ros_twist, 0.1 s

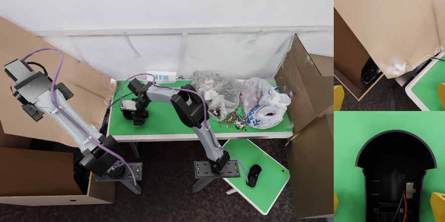R 291 173 31, -8 45 -89, 99 13 -3, 93. L 183 429 328, 36 39 -85, 74 -67 0, 92. Camera -194 20 899, 51 -2 -86, -3 -100 1

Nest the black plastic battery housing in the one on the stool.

right_twist: {linear: {x: 0.001, y: 0.000, z: -0.003}, angular: {x: 0.00, y: 0.00, z: 0.03}}
right_gripper: {position: 0.093}
left_twist: {linear: {x: 0.000, y: 0.000, z: 0.000}, angular: {x: 0.00, y: 0.00, z: 0.00}}
left_gripper: {position: 0.093}
